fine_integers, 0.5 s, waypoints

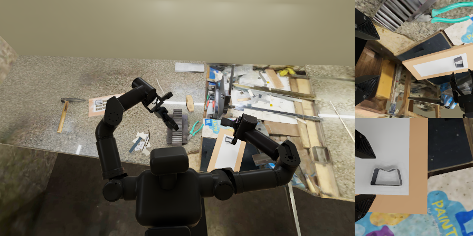R 352 -430 67, 0 0 -100, 92 -40 0, 62. L 373 -28 221, -53 -56 -64, -47 -43 77, 61. Camera -127 -50 1289, 48 0 -88, -3 -100 -2
35200,-43031,6686,-26249,-17225,60,6164,37328,-2833,22094,21079,-8901,-3718,6133

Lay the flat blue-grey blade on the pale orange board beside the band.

35203,-43055,6719,-26262,-17179,58,6232,38502,12284,11742,25553,-10935,-2173,6239
